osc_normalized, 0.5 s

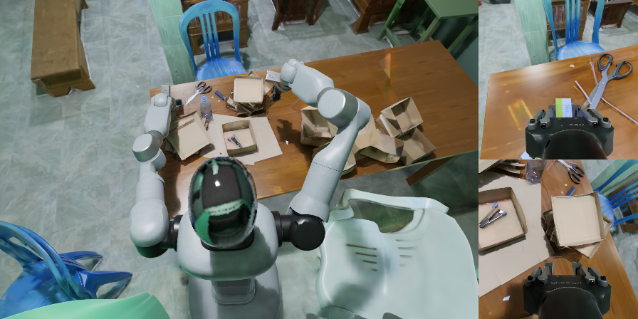R 697 -220 220, 40 15 -90, 90 -22 37, 38. L 857 288 13, 67 -6 -74, -8 -100 0, 31. Camera -172 -22 1254, 46 -2 -89, -4 -100 0

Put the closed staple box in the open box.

[0.000, 0.000, 0.000, 0.000, 0.000, 0.000, 0.24, -0.296, -0.142, 0.443, 0.013, -0.045, -0.020, 0.59]
